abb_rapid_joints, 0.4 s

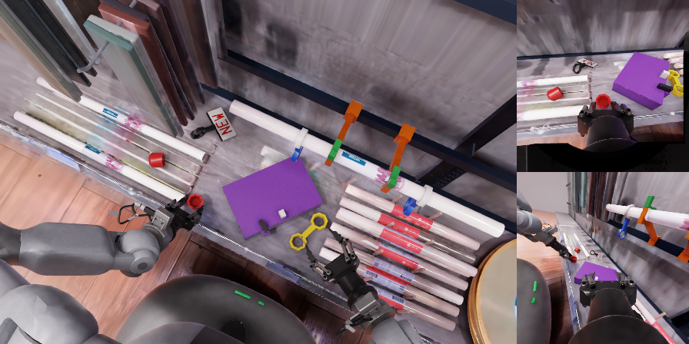R joints -35 18 -38 119 34 -1 -3, 386 -74 245, 50 74 -45, 86 -45 22, 64. L joints 53 -24 38 -110 -72 -2 -42, 354 272 54, 64 -3 -77, -6 -100 -2, 45. Camera 181 -19 1291, 26 13 -96, 45 -89 0
T_ROB_R: MoveAbsJ [-34.7,17.7,-38.4,119.1,34.4,-1.0,-2.6], vmax, fine, tool0;
T_ROB_R: g_MoveTo 64.1;
T_ROB_L: MoveAbsJ [53.4,-24.3,37.6,-110.5,-72.0,-2.0,-41.6], vmax, fine, tool0;
T_ROB_L: g_MoveTo 45.0;

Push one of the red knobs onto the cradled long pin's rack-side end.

T_ROB_R: MoveAbsJ [-34.8,17.5,-38.5,118.9,34.3,-0.9,-2.6], vmax, fine, tool0;
T_ROB_R: g_MoveTo 64.3;
T_ROB_L: MoveAbsJ [53.8,-29.0,29.1,-120.8,-79.0,4.8,-48.1], vmax, fine, tool0;
T_ROB_L: g_MoveTo 31.2;
